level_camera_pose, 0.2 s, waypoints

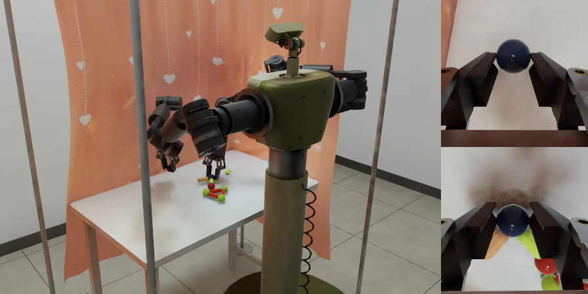R -36 832 1891, -13 99 -11, 84 5 -55, 33. L -236 783 1871, 5 96 27, 86 10 -50, 33. Camera 863, 0 34 94, 100 0 0
R491708723487599489584505445033 L441696718505596527586510450033

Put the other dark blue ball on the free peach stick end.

R490707722487599489583505445025 L448695714509597522561512422022
